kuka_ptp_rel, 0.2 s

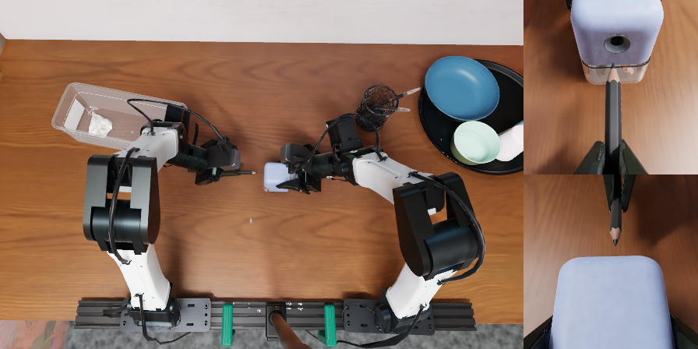R joints 18 110 56 -12 -52 -59, 324 -12 60, 2 83 -56, 100 -3 -2, 57. L joints -3 117 68 -44 52 91, 331 105 52, -6 -78 -62, -100 6 1, 7. Camera 32 43 895, 33 0 -94, 1 -100 1

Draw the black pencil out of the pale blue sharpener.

R: PTP_REL {A1 -0.02, A2 -0.12, A3 0.91, A4 -0.58, A5 0.23, A6 0.22}
R: GRIP(16.3)
L: PTP_REL {A1 0.05, A2 0.09, A3 0.12, A4 -0.06, A5 0.02, A6 0.09}
L: GRIP(0.0)
